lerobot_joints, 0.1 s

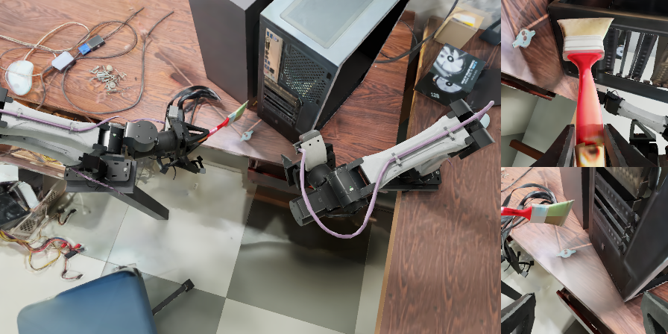R joints 115 100 82 -68 59 86, -5 -117 222, 77 39 -51, 45 -89 0, 74. L joints -89 65 22 21 -20 -106, 64 132 163, 35 -86 -36, 26 -28 92, 19. Camera -287 -6 979, 30 1 -95, 1 -100 -1
{"right_j1.pos": 114.8, "right_j2.pos": 99.7, "right_j3.pos": 81.9, "right_j4.pos": -68.4, "right_j5.pos": 59.4, "right_j6.pos": 85.6, "right_grip.pos": 83, "left_j1.pos": -89.0, "left_j2.pos": 65.2, "left_j3.pos": 21.6, "left_j4.pos": 21.1, "left_j5.pos": -19.8, "left_j6.pos": -105.7, "left_grip.pos": 21}

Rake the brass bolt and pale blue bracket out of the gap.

{"right_j1.pos": 114.8, "right_j2.pos": 99.7, "right_j3.pos": 81.9, "right_j4.pos": -68.4, "right_j5.pos": 59.4, "right_j6.pos": 85.6, "right_grip.pos": 84, "left_j1.pos": -89.0, "left_j2.pos": 65.2, "left_j3.pos": 21.6, "left_j4.pos": 21.0, "left_j5.pos": -19.8, "left_j6.pos": -105.7, "left_grip.pos": 0}
